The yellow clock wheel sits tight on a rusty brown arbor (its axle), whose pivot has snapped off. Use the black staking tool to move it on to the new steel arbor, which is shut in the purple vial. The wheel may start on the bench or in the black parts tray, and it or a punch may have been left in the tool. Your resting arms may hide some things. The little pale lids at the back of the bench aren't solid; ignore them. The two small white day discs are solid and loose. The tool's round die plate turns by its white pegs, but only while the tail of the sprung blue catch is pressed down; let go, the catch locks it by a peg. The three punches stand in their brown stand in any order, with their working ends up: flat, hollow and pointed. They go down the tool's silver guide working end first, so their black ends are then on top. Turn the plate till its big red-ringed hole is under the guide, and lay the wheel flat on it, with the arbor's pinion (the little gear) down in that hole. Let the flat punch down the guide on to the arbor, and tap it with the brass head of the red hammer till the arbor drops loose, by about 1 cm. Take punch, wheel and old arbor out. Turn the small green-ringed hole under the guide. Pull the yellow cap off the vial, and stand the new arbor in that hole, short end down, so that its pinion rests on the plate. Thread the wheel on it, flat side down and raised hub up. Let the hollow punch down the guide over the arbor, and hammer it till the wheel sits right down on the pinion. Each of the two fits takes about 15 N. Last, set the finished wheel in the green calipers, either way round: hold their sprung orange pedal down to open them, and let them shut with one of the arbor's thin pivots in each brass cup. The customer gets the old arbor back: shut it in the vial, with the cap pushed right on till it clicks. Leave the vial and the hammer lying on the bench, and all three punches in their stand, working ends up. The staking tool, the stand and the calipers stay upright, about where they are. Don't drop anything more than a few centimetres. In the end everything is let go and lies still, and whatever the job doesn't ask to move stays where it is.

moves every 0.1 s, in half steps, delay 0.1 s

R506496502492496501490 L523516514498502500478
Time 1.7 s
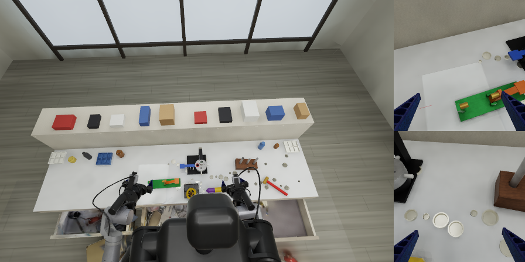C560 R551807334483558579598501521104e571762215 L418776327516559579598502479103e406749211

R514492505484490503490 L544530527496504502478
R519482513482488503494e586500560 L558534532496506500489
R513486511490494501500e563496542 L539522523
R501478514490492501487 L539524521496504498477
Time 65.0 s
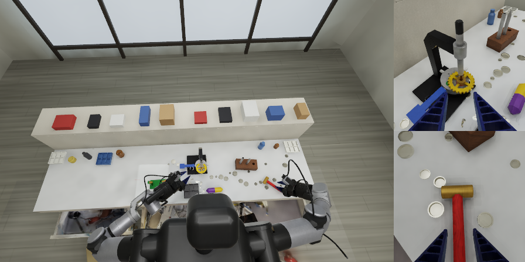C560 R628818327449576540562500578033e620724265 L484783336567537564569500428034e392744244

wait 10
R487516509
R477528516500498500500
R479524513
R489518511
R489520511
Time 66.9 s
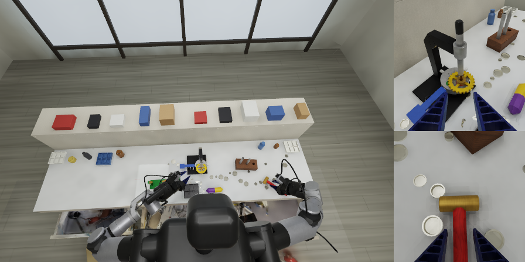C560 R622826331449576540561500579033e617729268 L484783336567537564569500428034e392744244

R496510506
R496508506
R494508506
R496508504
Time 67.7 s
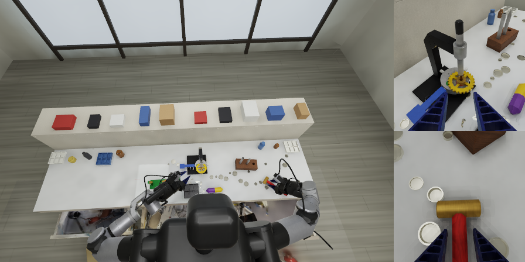C560 R621828332449576540562500579033e616731270 L484783336567537564569500428034e392744244

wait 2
R500500500500498500466
R500500500500498500466
R500500502500500498480
R500500500500500500484
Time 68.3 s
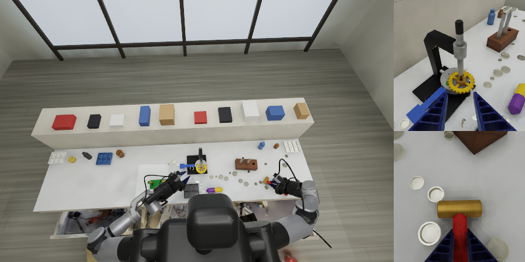C560 R621828333449576540561500579017e615732271 L484783336567537564569500428034e392744244

R502500496500500500484
R502500502500500500484
hold
hold
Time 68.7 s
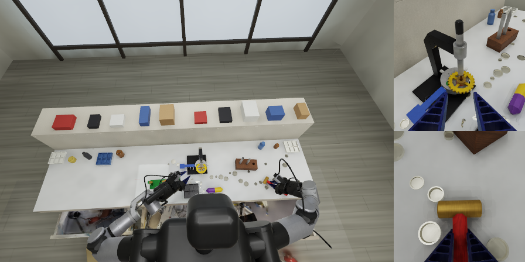C560 R621828332449576540561500579017e615732271 L484783336567537564569500428034e392744244

hold
hold
hold
hold
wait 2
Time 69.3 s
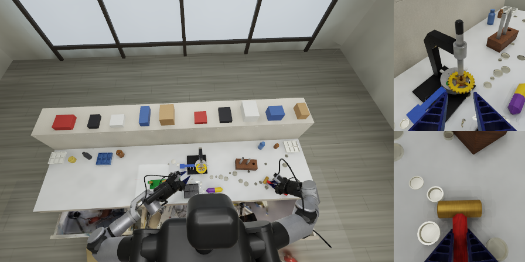C560 R621828333449576540561500579017e616731270 L484783336567537564569500428034e392744244

hold
R492468503504496500490
R483434509510494501490
R465442518520486503490
R440470520526478506490
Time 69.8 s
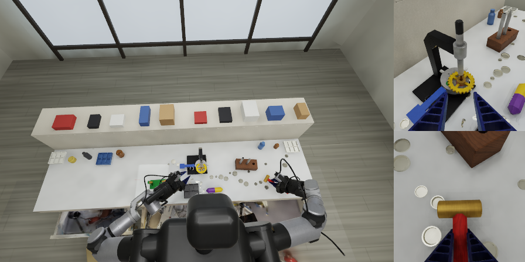C560 R619821334447574542557495582017e620725266 L484783336567537564569500428034e392744244

R436476522528478506490
R438468522528480504490
R461480513516488503490
R463478511516488501490
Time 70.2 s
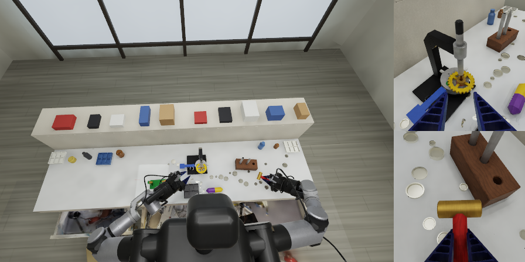C560 R606815338438564545544481588017e621724263 L484783336567537564569500428034e392744244

R449470516524484500490
R457474511518488503490
R457476509518488503490
R445468512522484502490
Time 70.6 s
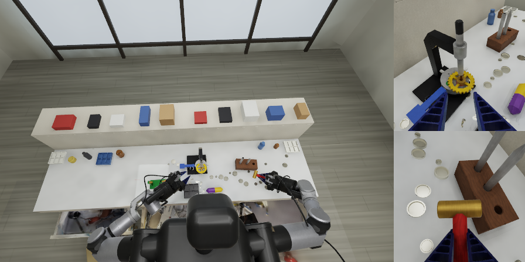C560 R598811340433558547535468588017e622723260 L484783336567537564569500428034e392744244

R449472511518488503490
R453470511520488501490
R445466510522484500490
R449470511518488503490
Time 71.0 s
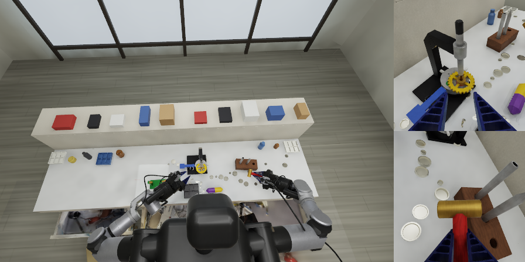C560 R587805342428551547525455586017e622723258 L484783336567537564569500428034e392744244

R451470511518488501490
R443466510522486502490
R445466508520486501490
R447470508520486501490
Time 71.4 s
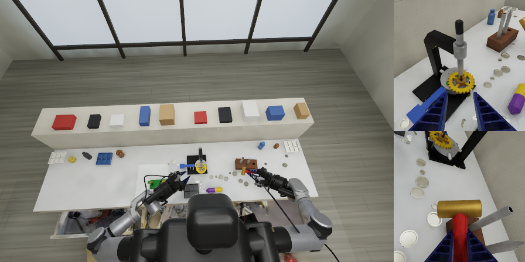C560 R576799344423543546516443580017e622724257 L484783336567537564569500428034e392744244

R441464510522486502490
R447466510520488503490
R449466509520486501490
R441464510522484502490
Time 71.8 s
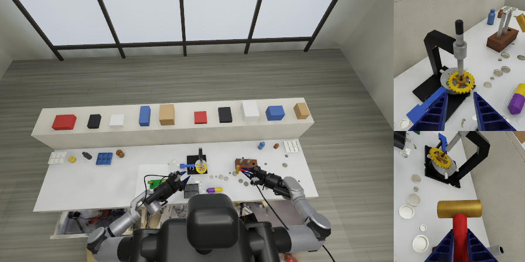C560 R565793345418536544508431572017e621726257 L484783336567537564569500428034e392744244

R443462514520486503490
R445462512520488503490
R441458512524486502490
R443462512522486502490
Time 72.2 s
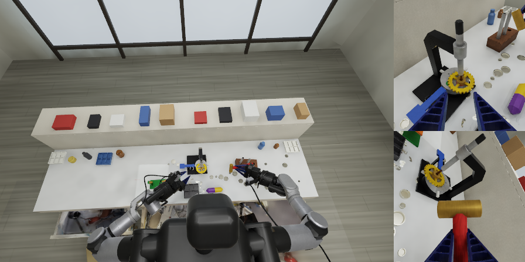C560 R553786347413529540502421562017e620729259 L484783336567537564569500428034e392744244

R445462514522488504490
R441460514524486504490
R447464512520486503490
R447464512520486503490
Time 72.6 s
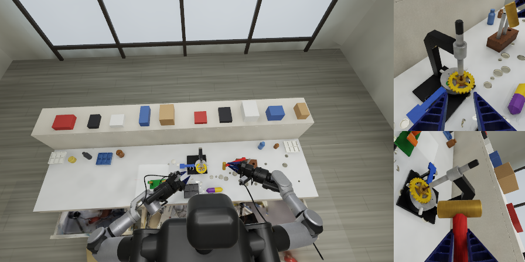C560 R541779349409522535497412548017e617734263 L484783336567537564569500428034e392744244

R441464514522486504490
R445464512520488505490
R447464514522488506490
R443464516524486506490
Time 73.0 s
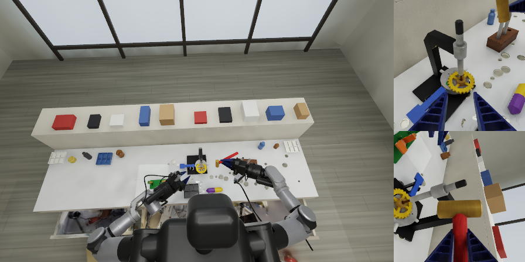C560 R530772352405515528495406533017e613738268 L484783336567537564569500428034e392744244

R451466515520488505490
R453468515520488505490
R449468516522488506490
R453468517518488505490
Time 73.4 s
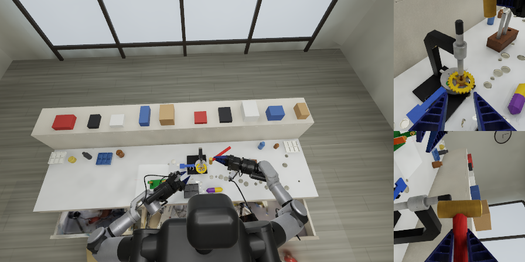C560 R519766355403508521496402517017e607742275 L484783336567537564569500428034e392744244

R473480510510494503490
R479484511510496503490
R477484510510494505490
R477482508510494505490
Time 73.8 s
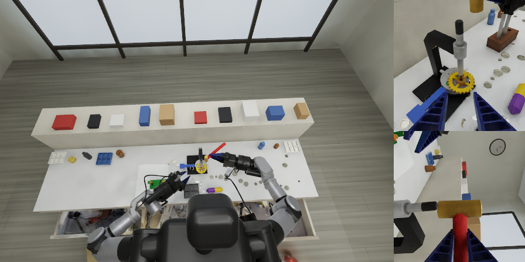C560 R512762357401504516497400508017e602744280 L484783336567537564569500428034e392744244

R481486509508496503490
R485488507506496502490
R488490505
R490492505504498502490
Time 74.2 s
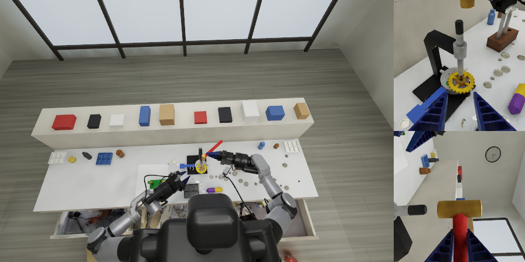C560 R509760358401502513499400503017e598744284 L484783336567537564569500428034e392744244

R490490505
R492490505504498502490
R492492505506498502490
R494494504
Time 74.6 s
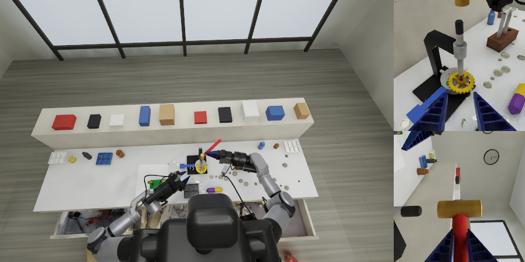C560 R507759359401500511500400500017e596745285 L484783336567537564569500428034e392744244

R498494502
R500494502
R500494502
R500494502
R500494502
R500496500
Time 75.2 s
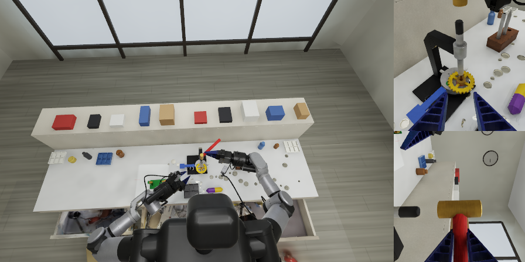C560 R506759359401500511500400499017e595745286 L484783336567537564569500428034e392744244

hold
hold
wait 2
R502530502
R500560504
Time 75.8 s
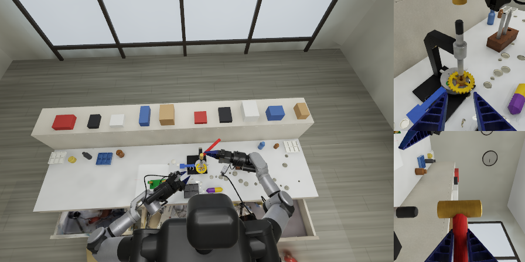C560 R506759359401499511500400499017e595745286 L484783336567537564569500428034e392744244

R496570504
R498544502
R500530500
R500516498
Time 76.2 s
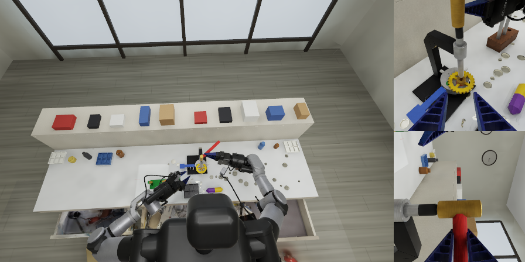C560 R506768360401498511502400499017e590748287 L484783336567537564569500428034e392744244

R498462498
R500416496
R498434494
R496482494
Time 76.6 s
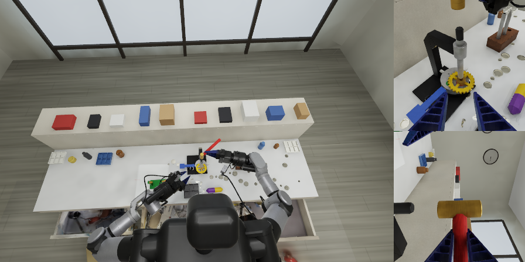C560 R506759360401500511500400499017e594745286 L484783336567537564569500428034e392744244

R498504498
R498504498
R498504498
R498504498
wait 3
R518514501486510497490
R538526505474520494490
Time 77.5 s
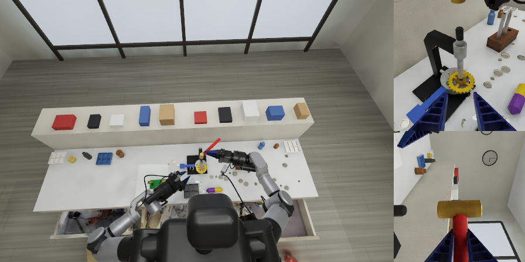C560 R507759360401500513500400501017e596744285 L484783336567537564569500428034e392744244

R550532497470520494490
R553532492470518496490
R557534490472518496490
R559534488472516496490
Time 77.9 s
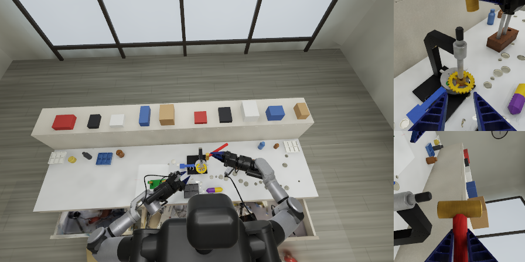C560 R517766360404508526498403523017e605742277 L484783336567537564569500428034e392744244

R541520491482510497490
R541520491484510497490
R553524488478514498490
R551526489480512497490
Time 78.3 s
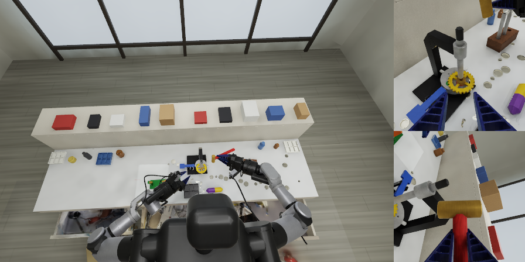C560 R527772358407515533499408538017e611738271 L484783336567537564569500428034e392744244

R549524487482512499490
R557526486478514498490
R555528486480512499490
R555526488482512499490
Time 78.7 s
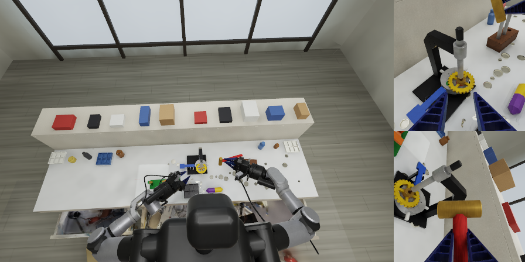C560 R538778355411522539502415552017e616734265 L484783336567537564569500428034e392744244

R561530484478512498490
R563530484478512498490
R561528484480512501490
R561528482480514501490
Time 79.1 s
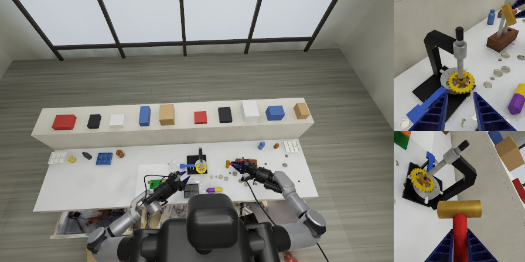C560 R550784352414529543506424564017e619730261 L484783336567537564569500428034e392744244

R563530482478514498490
R563530484478512498490
R563530482480512499490
R561530482480512499490
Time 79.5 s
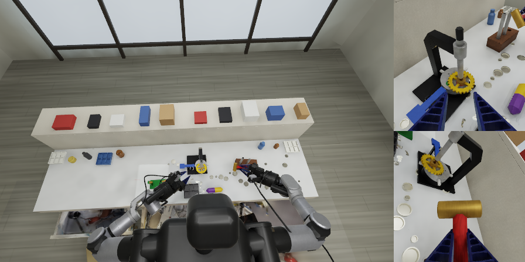C560 R563790348419536546513435575017e621726258 L484783336567537564569500428034e392744244

R562532480478514498490
R563530482478514500490
R559530482480512501490
R559528484478514498490
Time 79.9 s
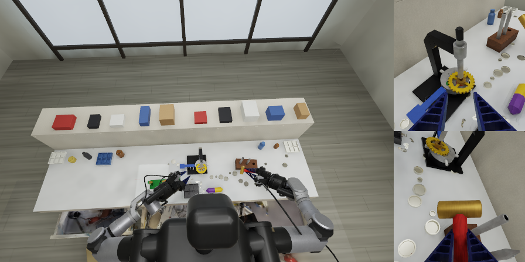C560 R576797344423544547520447582017e623723256 L484783336567537564569500428034e392744244

R561528484476516498490e506480506
R555526486480512499490
R555526486480512499490
R561528486478516498490
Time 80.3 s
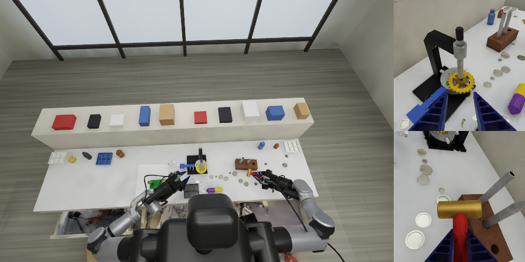C560 R588803340428552547529461587017e623721257 L484783336567537564569500428034e392744244

R553524488482512497490
R551522488482512497490
R559526488478518498490
R549520491482514497490
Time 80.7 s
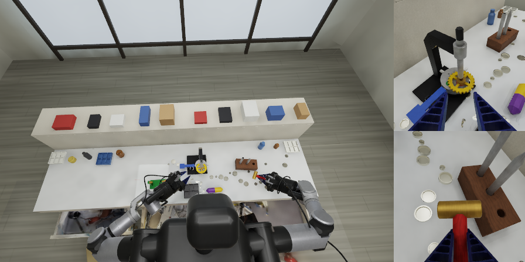C560 R599809337434560546539475589017e623720259 L484783336567537564569500428034e392744244

R547520493482512497490
R557526490478518496490
R543520493484514497490
R541520493484514497490
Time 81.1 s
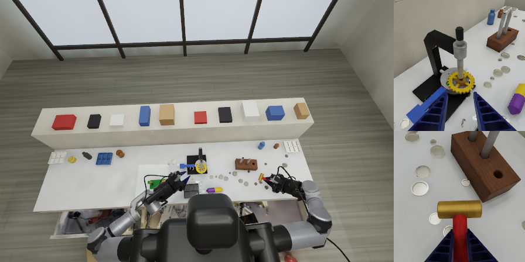C560 R610815335441568544549487586017e622721261 L484783336567537564569500428034e392744244

R547522493480518497490
R538516495484512497490
R524518500490508499490
R520524499492508497490
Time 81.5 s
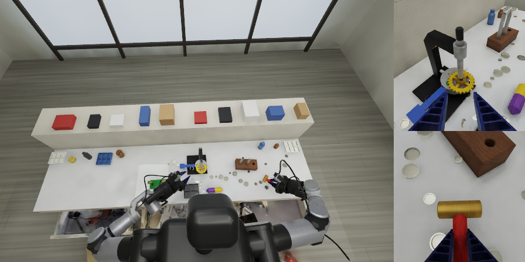C560 R617819333446574541557496582017e621722264 L484783336567537564569500428034e392744244

R518524499492508497490
R516516501494506498490
R508514503
R504512502
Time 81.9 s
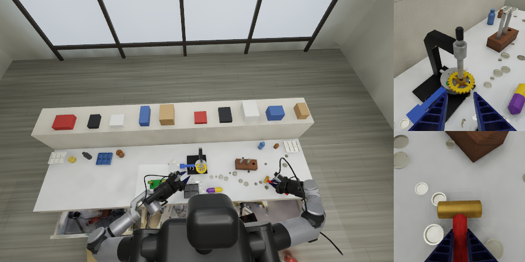C560 R620824333449576540561499579017e619726267 L484783336567537564569500428034e392744244

R500510502
R502508502
R502510502
R502510502
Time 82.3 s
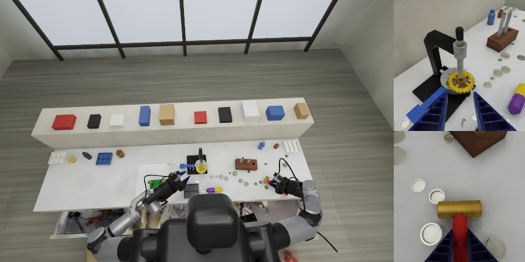C560 R620827333449576540561500579017e617729268 L484783336567537564569500428034e392744244

R502508502
hold
hold
hold
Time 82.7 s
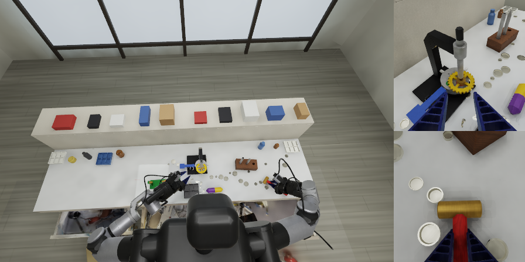C560 R621828333449576540561500579017e616731270 L484783336567537564569500428034e392744244

hold
R500498500500500500518
R500498500500500500518
R502500500500500500513
hold
